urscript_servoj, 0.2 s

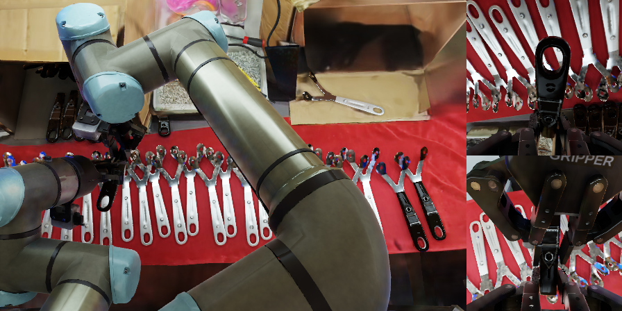R joints 121 -60 76 -92 -79 41, 439 257 151, -30 6 -95, 20 98 -1, 24. L joints 83 -108 145 -158 -99 1, 406 266 158, 47 -21 -86, 20 97 -13, 28. Camera 147 8 892, 36 1 -93, 2 -100 0
servoj([2.1050, -1.0529, 1.3257, -1.6093, -1.3745, 0.7226]) # right
rq_move(185) # right
servoj([1.4569, -1.8833, 2.5342, -2.7571, -1.7360, 0.0229]) # left
rq_move(172) # left

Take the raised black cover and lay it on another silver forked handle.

rq_move(254) # right
servoj([1.4669, -1.9258, 2.5271, -2.7023, -1.7390, 0.0319]) # left
rq_move(165) # left
